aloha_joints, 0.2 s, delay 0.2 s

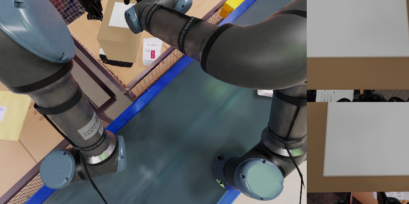R joints -52 -127 -81 -48 105 -44, 641 114 508, 3 36 -93, 99 -11 -1, 40. L joints -74 -119 -86 -72 75 113, 663 288 512, -3 -28 -96, -99 10 0, 0. Camera 75 -1 1147, 27 4 -96, 5 -100 -2
[-1.289, -2.073, -1.503, -1.248, 1.305, 1.967, 0.00, -0.914, -2.210, -1.409, -0.842, 1.840, -0.774, 0.45]

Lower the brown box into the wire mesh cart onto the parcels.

[-1.286, -2.141, -1.465, -1.223, 1.295, 1.975, 0.00, -0.915, -2.282, -1.347, -0.818, 1.849, -0.779, 0.45]
